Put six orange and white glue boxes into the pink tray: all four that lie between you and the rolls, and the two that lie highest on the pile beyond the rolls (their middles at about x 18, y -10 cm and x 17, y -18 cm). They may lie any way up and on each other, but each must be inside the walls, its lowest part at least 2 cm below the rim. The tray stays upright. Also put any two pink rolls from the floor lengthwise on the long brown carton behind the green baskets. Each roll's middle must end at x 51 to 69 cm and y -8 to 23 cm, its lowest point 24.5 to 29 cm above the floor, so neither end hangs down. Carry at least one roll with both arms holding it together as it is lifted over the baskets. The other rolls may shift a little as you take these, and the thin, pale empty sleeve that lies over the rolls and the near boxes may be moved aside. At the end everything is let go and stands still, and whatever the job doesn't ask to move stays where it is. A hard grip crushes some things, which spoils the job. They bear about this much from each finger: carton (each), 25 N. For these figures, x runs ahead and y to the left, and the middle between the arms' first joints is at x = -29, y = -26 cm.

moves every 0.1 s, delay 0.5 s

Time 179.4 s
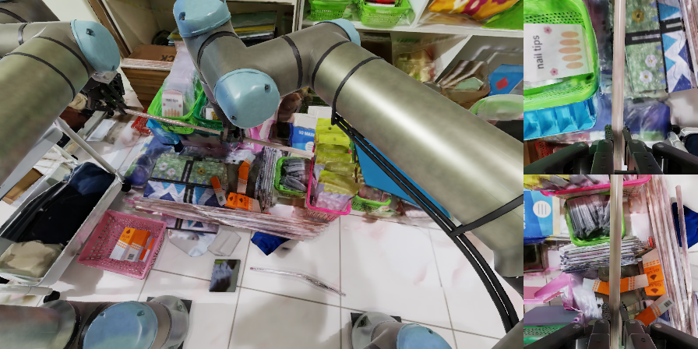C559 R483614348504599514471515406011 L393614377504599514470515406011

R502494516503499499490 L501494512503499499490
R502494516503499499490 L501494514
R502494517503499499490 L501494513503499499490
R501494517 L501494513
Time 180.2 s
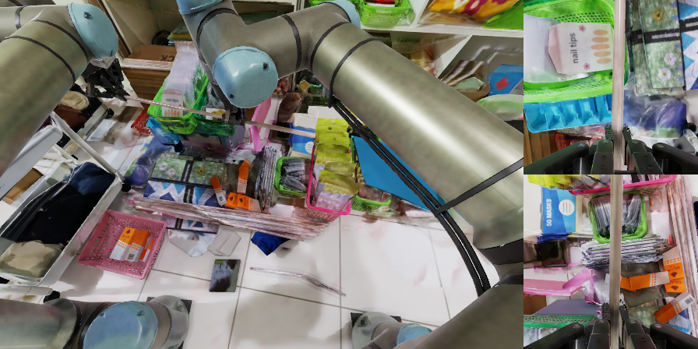C559 R484608358505598520473520406011 L393608385506598520472521406011

R502495517 L501496513503499500490
R502496517503499499490 L501496514503499500490
R502496517 L501496514503499499490
R501496517503499500490 L501496514
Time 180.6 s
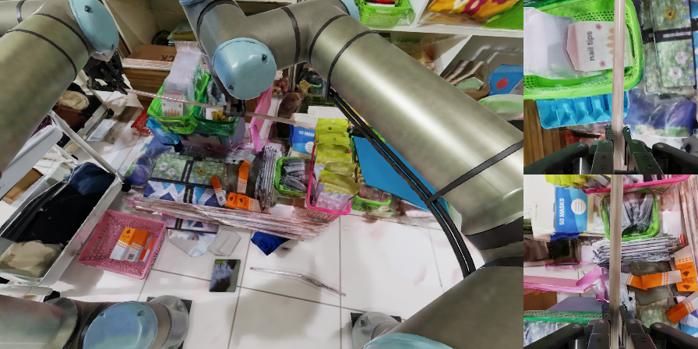C559 R484606364506597523474524406011 L393606390506597523473524407011

R502495517503499499490 L501496514502499499490
R502496517503499499490 L501496513503499499490
R502496516503500499490 L501496513503499499490
R502496517 L501496513
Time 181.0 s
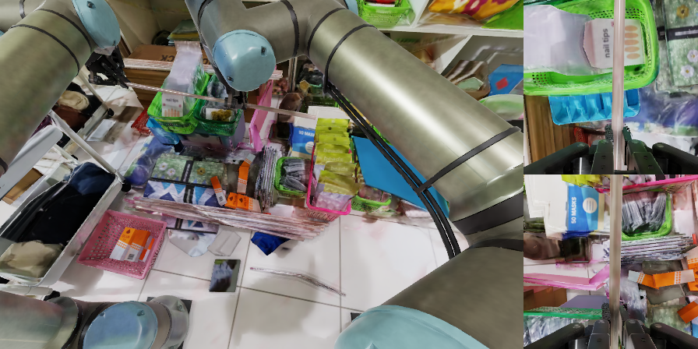C559 R485605370506596526475527407011 L394604394506596526475527407011

R501495517503499499490 L501496514502499500490
R502495517 L501497513502499500490
R502496517503499499490 L501496514503499499490
R502496517503499500490 L501496514503500499490
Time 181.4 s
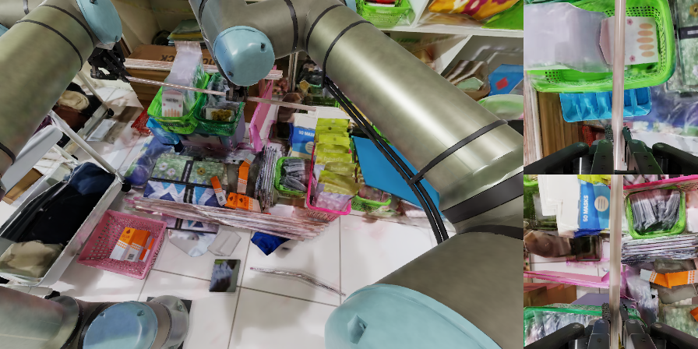C559 R485603375507595529476530408011 L394602399507595529476530408011

R502496517503499500490 L501496514503499499490
R502495517503499500490 L501496514
R502496517 L501496514502499499490
R502496517503499499490 L501496513502500500490
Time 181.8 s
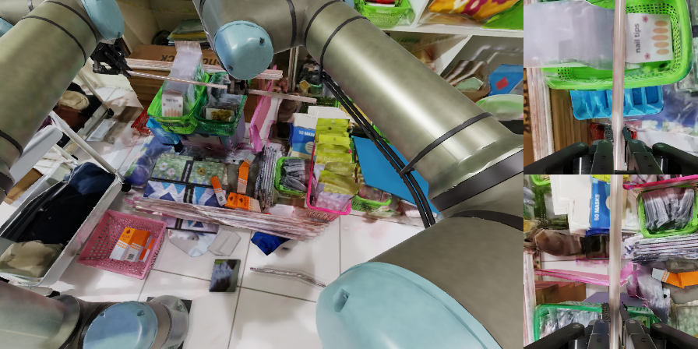C559 R486601381508594532477533408011 L394601404507594532477533408011

R502496517 L501497513503499499490
R502495517503499499490 L501496514
R502496517503500499490 L502497514503499499490
R502496517503499499490 L502496514
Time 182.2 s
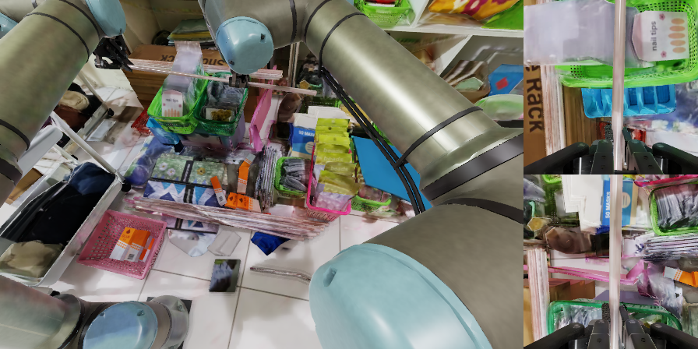C559 R486600387507593535478536409011 L394599409508593535478536409011

R502496517 L501497514503499499490
R502495517502499499490 L502497514
R502496516503500499490 L501497513503499499490
R502496516503499499490 L501496513
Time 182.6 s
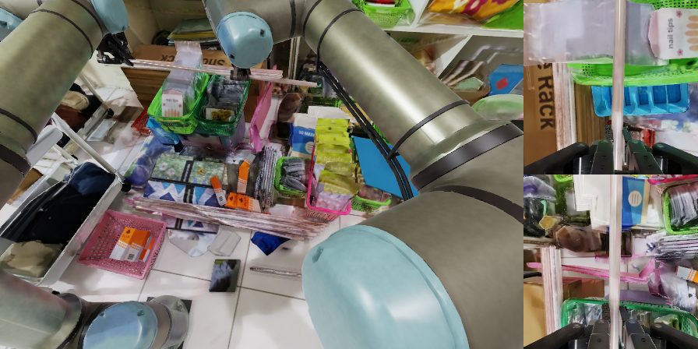C559 R487599392508592537479538410011 L395598413508592538480539410011

R502496517503499500490 L502497513503499500490
R502496517503499500490 L502497514
R502496517 L501497514503499500490
R502495517503499499490 L501497514
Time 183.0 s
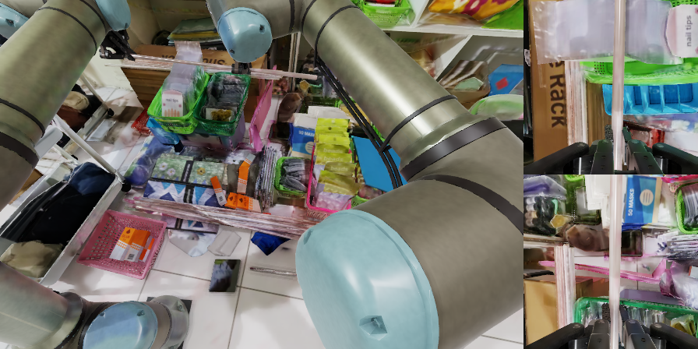C559 R487597398508591540480541411011 L395597418508591541481542411011

R502495518 L501497514503499499490
R502496517503499499490 L502497514
R502496517 L502497513503499499490
R502497516503499499490 L502497514
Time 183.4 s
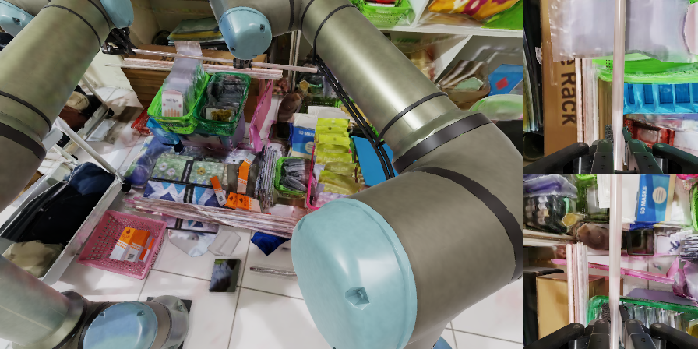C559 R488596403508590544481544412011 L395595423508589544482545412011

R502497517503499499490 L502498514503500499490
R502498517503499499490 L502499515
R502498518503500499490 L502499514503500499490
R501498518 L501499515503499499490
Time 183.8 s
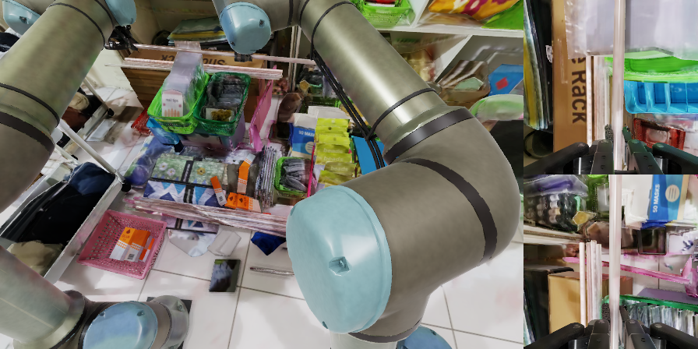C559 R488594410509588547483547414011 L396593428508588547483548414011

R502498517503500499490 L501499515503499499490
R502497517503499500490 L502499515502499499490
R502498516503499499490 L502498514502500499490
R502498517503499499490 L502499515503500499490
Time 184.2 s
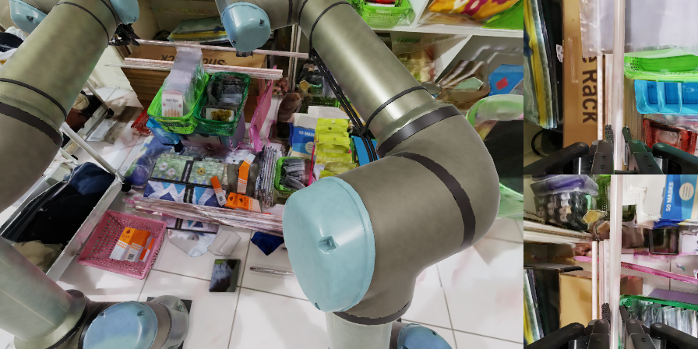C559 R489593416509586550484550415011 L396592433509586550484551415011

R501500517503500499490 L502500516503500499490
R501500518503500500490 L501500517503500499490
R501500518503500500490 L501500517503500499490
R501500518503500500490 L502501517503500500490
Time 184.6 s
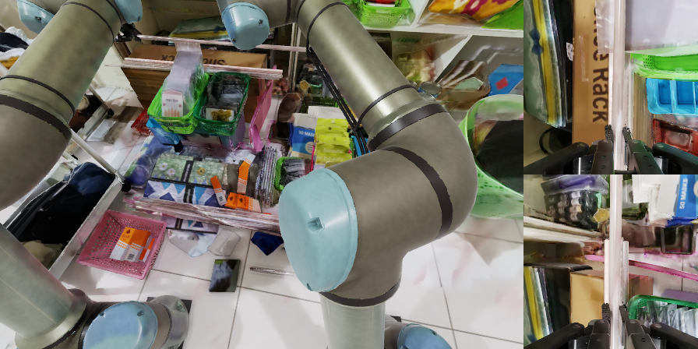C559 R489592422509584553485554417011 L396592439509584553485554417011

R501501517504500499490 L502501517503500500490
R502500517504500499490 L502501517503500500490
R502500516503500499490 L502501517503500499490
R502502517503500499490 L502502516503500499490
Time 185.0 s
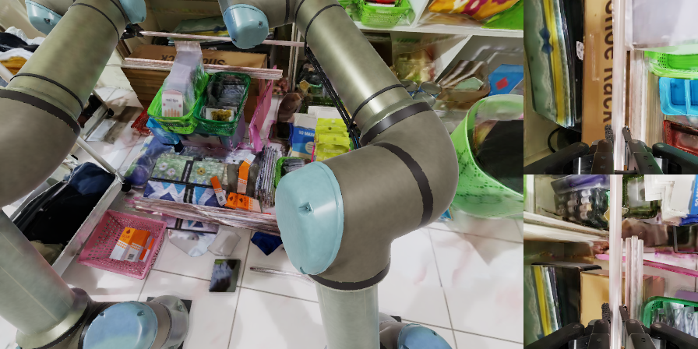C559 R490592428510582556486557419011 L397591444510582556486557419011

R502504517503500499490 L502504516503500499490
R502505517504500499490 L502505516504500499490
R501504517504500500490 L502505517504500499490
R501504517504500500490 L502505517504500499490
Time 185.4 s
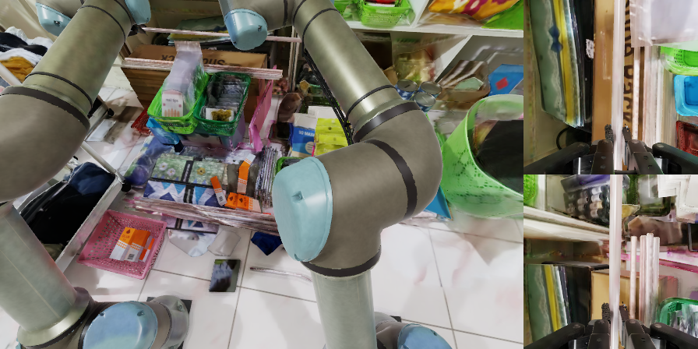C559 R490592434510580559486560421011 L397591450510580559486560421011

R501504516503500499490 L501505516503500499490
R501508513 L501508513501500500490
R501511511499500500490 L501511511
R501514510 L501514510498500501490
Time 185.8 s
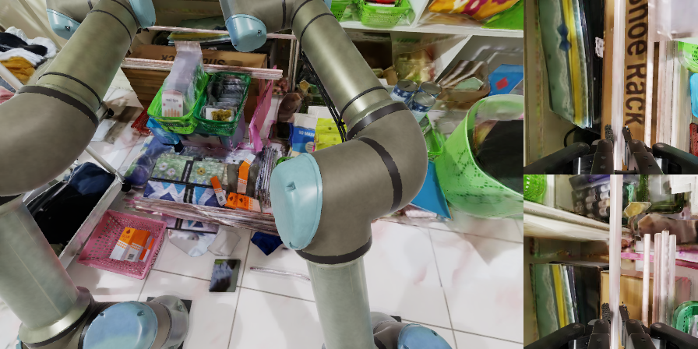C559 R491593439511577562487563424011 L398593456511577563487564424011

R501514511498500501490 L501514509497500500490
R501515507497500500490 L501515507496500500490
R501516505496500501490 L501517504496500500490
R500517502496500501490 L501518502496501501490
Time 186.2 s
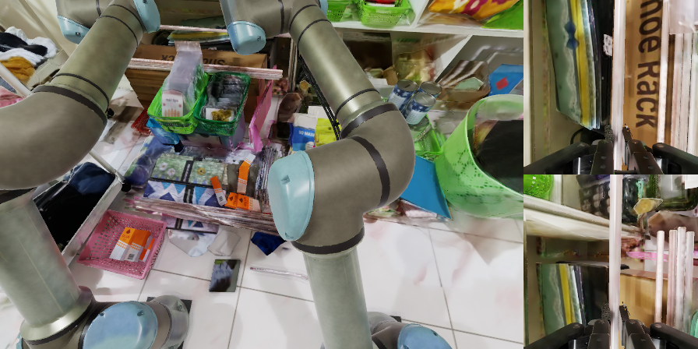C559 R491594444512575565487566426011 L398594461511575565487566426011

R500517503497500501490 L500517502497500501490
R501517503497500500490 L501517502496500501490
R501518503496500501490 L501518502496500501490
R501518502496500501490 L501519502496500501490
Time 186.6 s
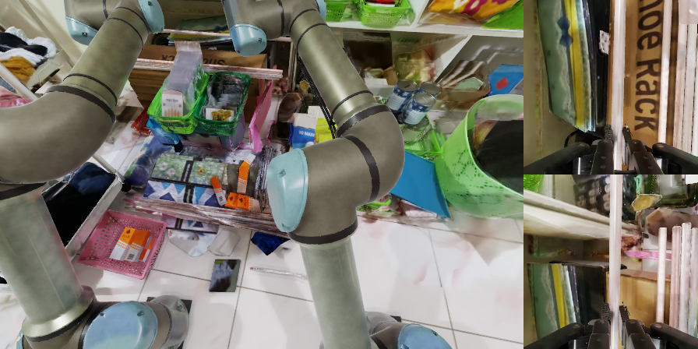C559 R491600447511577562487563424011 L398599464511577562487563424011

R500516502497500501490 L500517502497500501490
R501516502497500500490 L500517502497500500490
R500518502497500500490 L500518501496500500490
R501518502496500501490 L501518501496500500490
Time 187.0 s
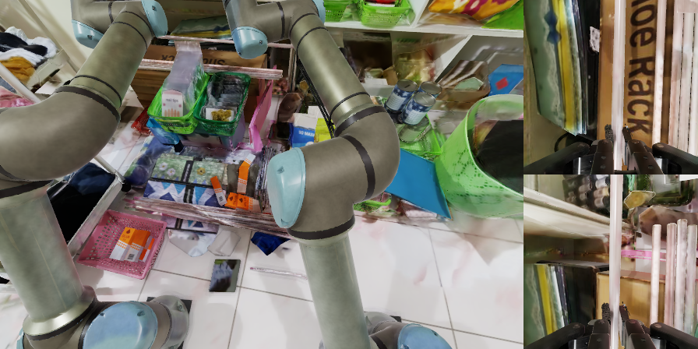C559 R491606448510580559486560421011 L398605465510580559486560421011

R500517502497500501490 L500517501496500501490
R500518502496500501490 L500518501496500501490
R501517502497501500490 L500518502497500501490
R501518501496501501490 L501518501497500501490
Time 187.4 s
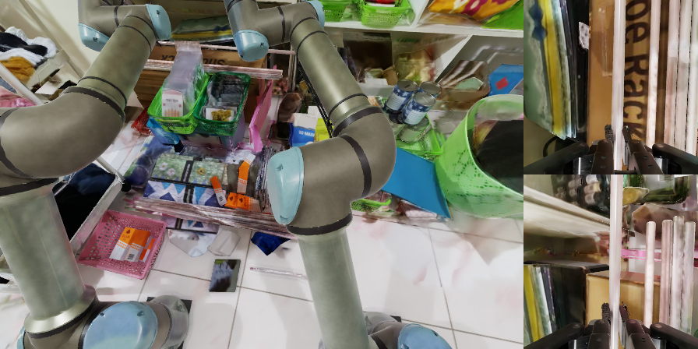C559 R491611449510583555486556419011 L398611465510583556486556419011

R501516501497500501490 L501517501497501501490
R501511501 L501512500
R500507501 L500508501
R500506501 L500505500
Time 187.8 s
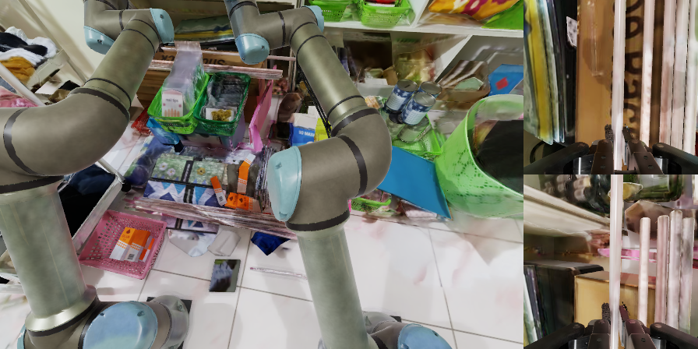C559 R491617449509585552486552416011 L398617466509585552486553416011

R500506501 L500507500
R500506501 L500507500
R500504501500500500514 L500504500500500500514
R500502500500500500509 L500503500500500500508
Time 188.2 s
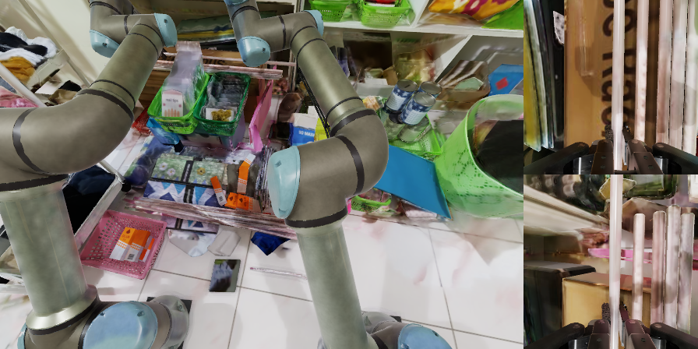C559 R491622449508587549485549414011 L398622466508587549485550415011

R500501500500500500509 L500502500499500500508
hold
hold
hold
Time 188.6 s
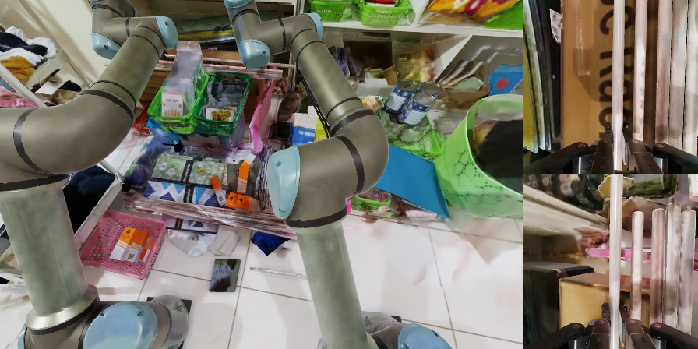C559 R491624449508587549485549414011 L398624466508587549484550415011

hold
hold
hold
hold
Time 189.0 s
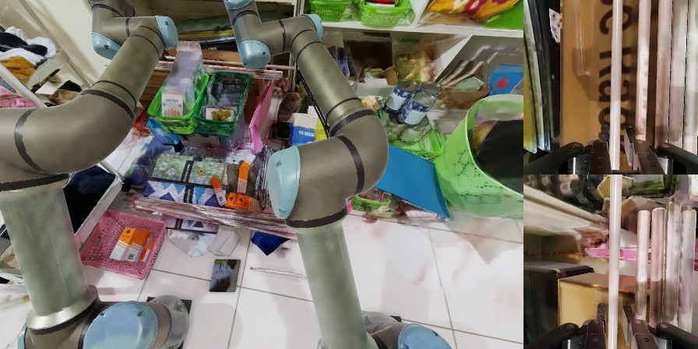C559 R491624449508587549485549414020 L398624466508587549484549414019

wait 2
R500494498 L500494498
R500489496 L500488496
R500483495 L500483495
R500484496 L500484496
R499484496 L500485496
R499484495 L500484495
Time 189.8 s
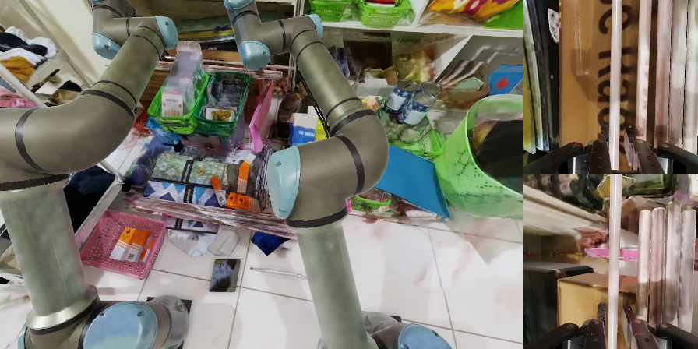C559 R491624449508587549485549414020 L398624466508587548484549414019

R498481494 L500481494
R499485496 L500484497
R499490498 L500490499
R500495499 L500495500
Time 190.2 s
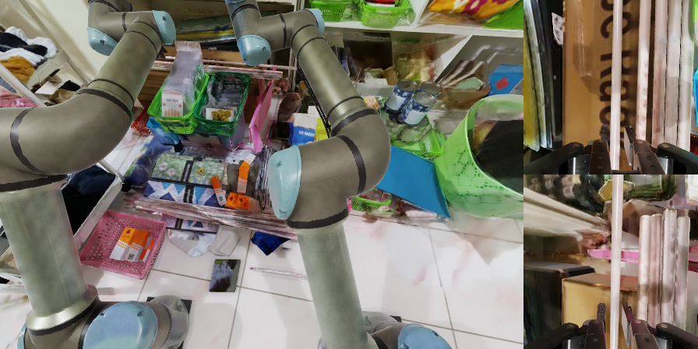C559 R491621448508587548485549414020 L398621465508587548484549414019

R500496499 L500498499
R500497499 L500498499
R500496500 L500498500
R500497500 L500498500
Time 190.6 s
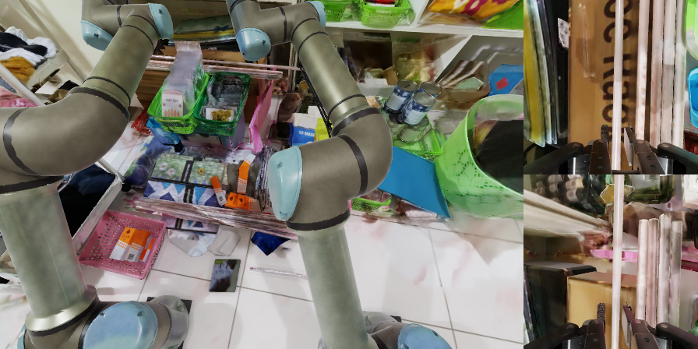C559 R491616447508587548485549414020 L398616463508587548484549414019

R500498500
hold
hold
hold
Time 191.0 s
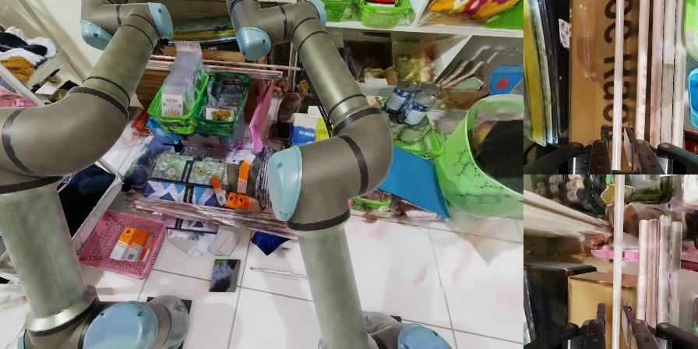C559 R491616447508587549485549414020 L398616463508587548484549414019

R504497499
R516487496500502500500
R535473492
R555459487500504500500
R571449479500505500500
R583441468500507500500
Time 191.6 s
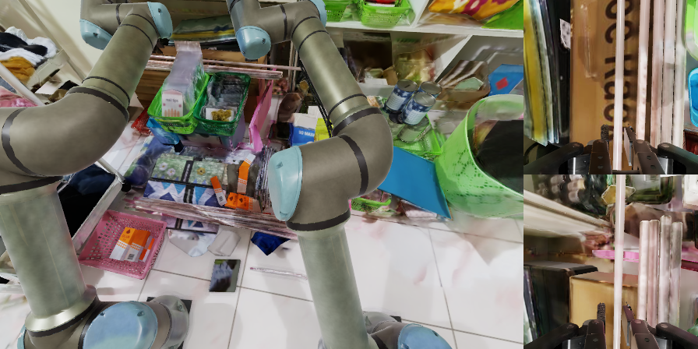C559 R491615447508587549485549414020 L398615463508587548484549414019

R593437455499507500500
R598436442499508500500
R600438429500508500500
R597444416500509500500
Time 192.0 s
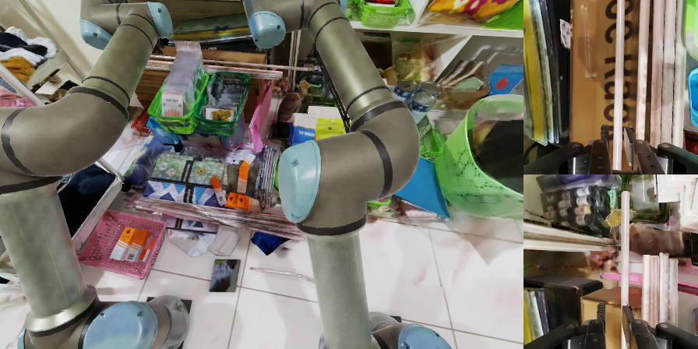C559 R505605443510587548482549415020 L398615463508587548484549414019

R590451405500509500500
R581461397500509500500
R571472392500509500500
R559484391500509500500
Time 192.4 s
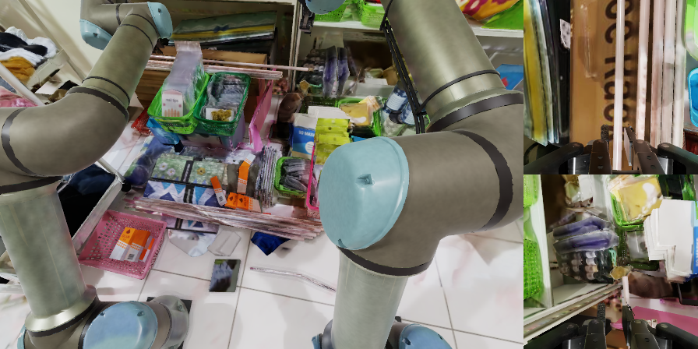C559 R538582426515587547474549417020 L398615463508587548484549414019

R546494393500509500500
R535503399500508500500
R526510408500507500500
R518516420500507500500
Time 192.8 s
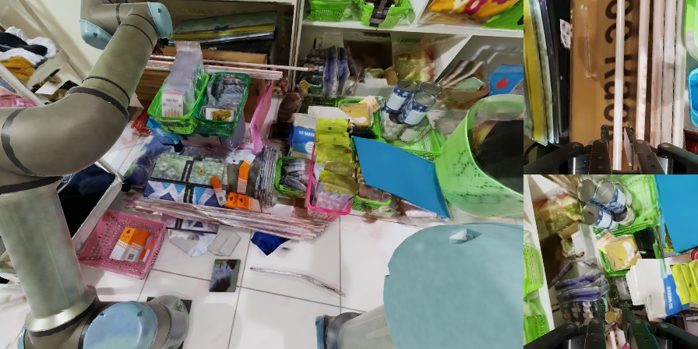C559 R570565391520587545465549420020 L398615463508587548484549414019

R511519432500506500500
R506518446500505500500
R503515462500503500500
R502510478
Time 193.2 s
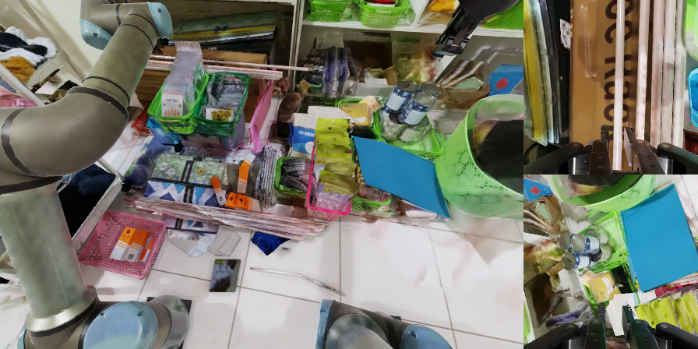C559 R587563353525587543456549425020 L398615463508587548484549414019

R501505491
R501502498
hold
hold
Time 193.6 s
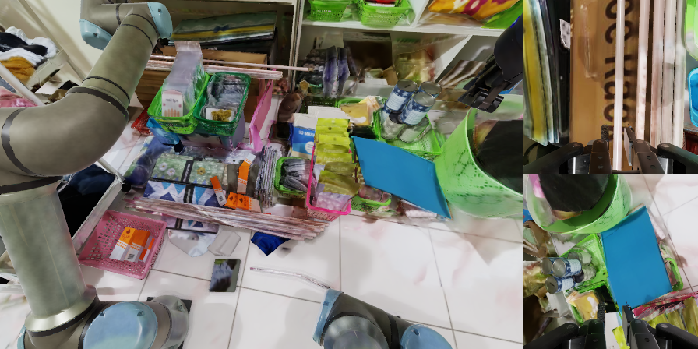C559 R591568329528587541451550428020 L398615463508587548484549414019

hold
L501496496
L505488482498500500500
L511477462495500500500
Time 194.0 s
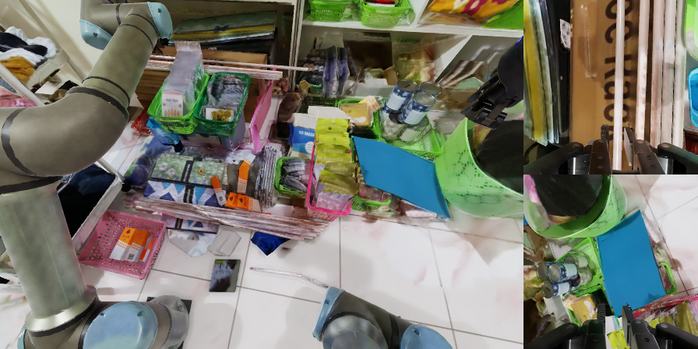C559 R591570325529587541450550429020 L398615463508587548484549414019

L518468440492500500500
L521462421491500501500
L521460403489500501500
L519462389488500502500
L516467378487501502500
L512476372487501503500
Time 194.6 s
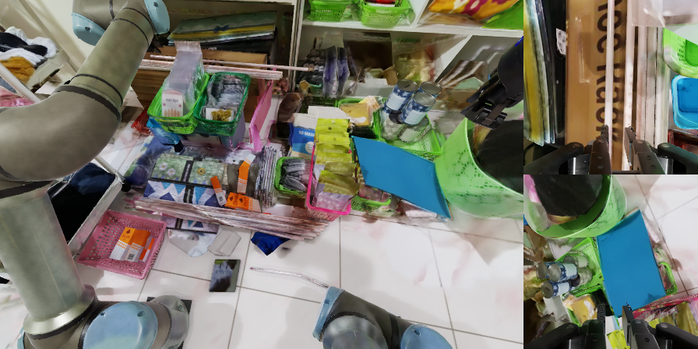C559 R591570325528587541450550429020 L400612457509588546485547413019

L508484372488501503500
L503493378489500503500
L500500390490501503500
L497505407491501502500
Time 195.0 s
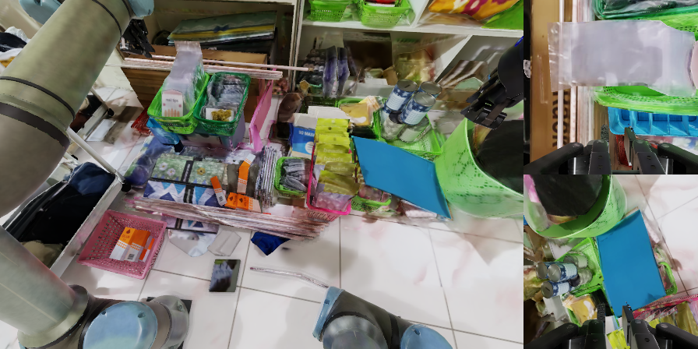C559 R591570325528587541450550429020 L408596419507594532484533407019

L497506429493501502500
L497505456496500501500
L499503481
L500502496
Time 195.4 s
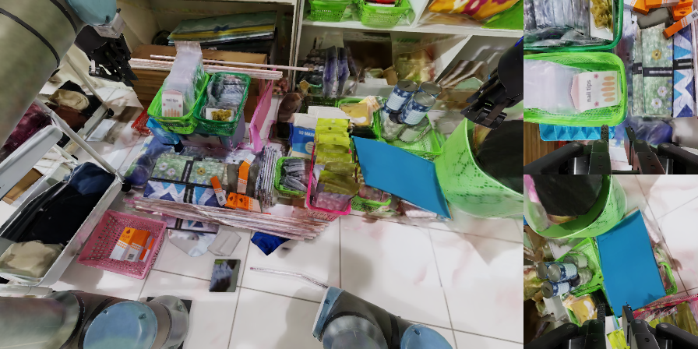C559 R591570325528587541450550429020 L410591373504598518482518403019

hold
hold
hold
hold
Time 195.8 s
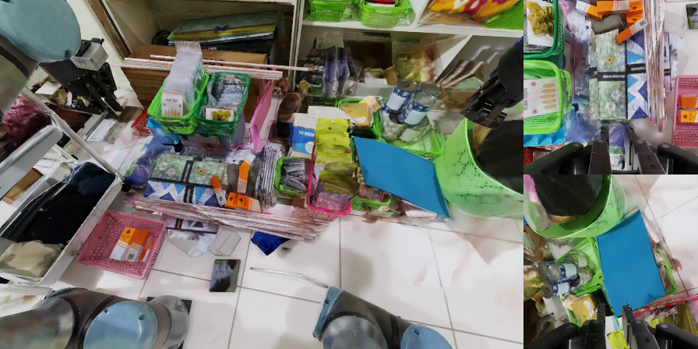C559 R591570325528587541450550429020 L409592349502599510481511402019

L505505499
L518518497498500501500
L537536492
L554554485497500502500
L564569475496500502500
L568579465496500503500
L565585454497500504500
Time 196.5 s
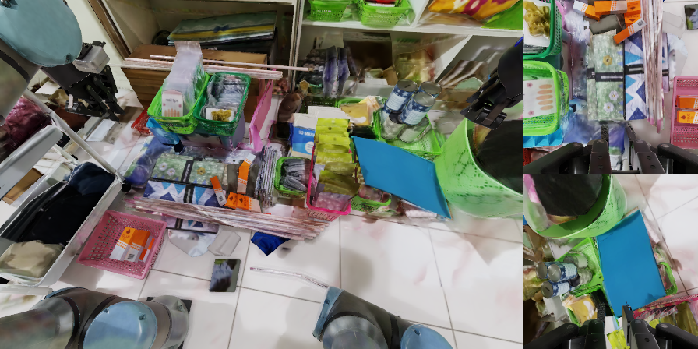C559 R591570325528587541450550429020 L410593348502599510481510402019

L557586446498500505500
L544583443498500505500
L531576444499500504500
L520564451500500504500
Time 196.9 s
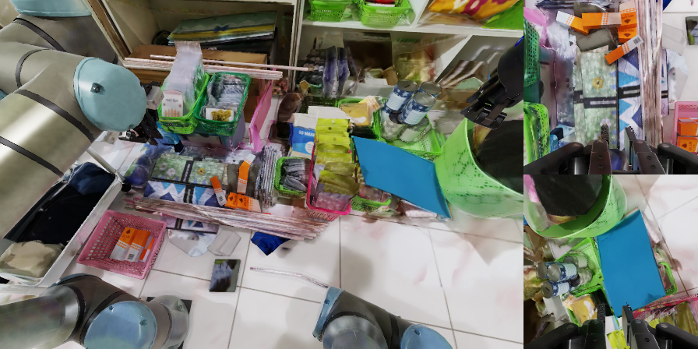C559 R591570325528587541450550429020 L430614342500600505481505402019

L511549461501500503500
L505530476
L502513490
L501502499
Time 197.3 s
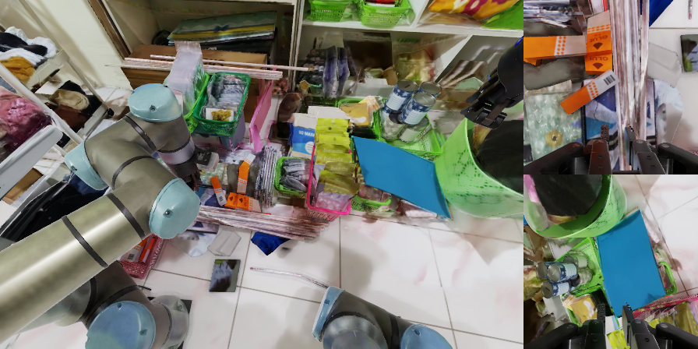C559 R591570325528587541450550429020 L448642325494600502481501402019

hold
hold
hold
L500505501
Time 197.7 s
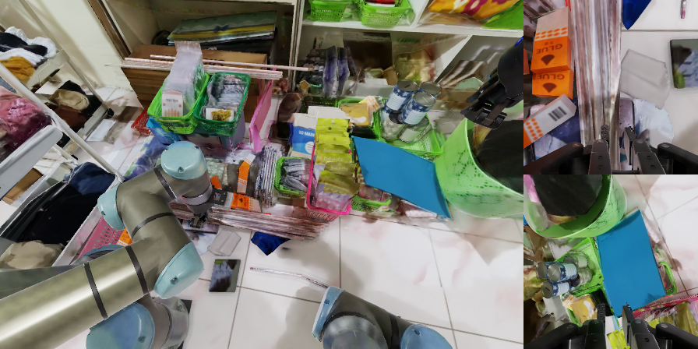C559 R591570325528587541450550429020 L453662310490599502481500402019

L499511502
L498517501
L498513501
L498512500500501501500
L498512500
L498513500
